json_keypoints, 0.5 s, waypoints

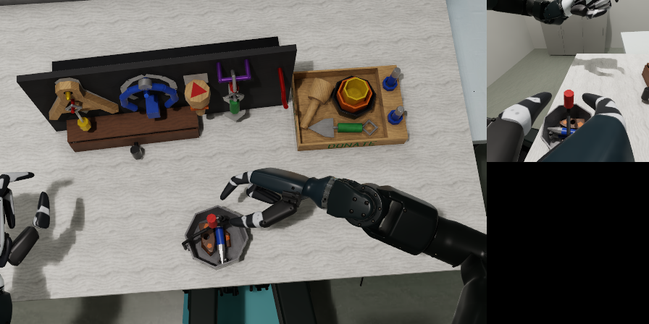R 401 38 186, -31 91 -26, 95 29 -13, 37, tips -6 64 201, 1 117 198, -12 80 139, -35 88 135, -57 99 133. L 444 340 243, 62 -70 -35, 74 36 57, 28, tips -16 82 184, -7 164 173, 5 111 123, 28 117 119, 51 127 115. Camera 150 28 1231, 30 -2 -95, -6 -100 0
{"right": {"points": [437.7, -71.6, 217.6, 373.4, 30.1, 190.1, 427.8, 46.4, 182.8], "thumb": [-5.9, 64.2, 200.8], "index": [0.5, 116.8, 198.3], "middle": [-12.0, 80.3, 138.7], "ring": [-35.0, 88.4, 134.7], "little": [-57.2, 99.3, 133.5]}, "left": {"points": [369.8, 424.4, 285.6, 461.6, 348.5, 257.3, 426.1, 331.2, 229.6], "thumb": [-15.8, 82.1, 184.0], "index": [-7.0, 163.5, 172.8], "middle": [4.9, 110.9, 123.2], "ring": [28.0, 116.9, 118.6], "little": [51.2, 127.1, 114.9]}}

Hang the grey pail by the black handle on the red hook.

{"right": {"points": [427.6, -44.8, 180.8, 359.3, 55.2, 153.4, 419.8, 73.8, 144.8], "thumb": [-5.9, 64.4, 200.8], "index": [0.5, 116.6, 198.3], "ring": [-34.9, 88.4, 134.6]}, "left": {"points": [369.0, 423.0, 285.3, 462.8, 348.0, 259.0, 422.9, 328.5, 227.9], "thumb": [-15.7, 82.6, 184.2], "index": [-7.0, 163.2, 172.8]}}
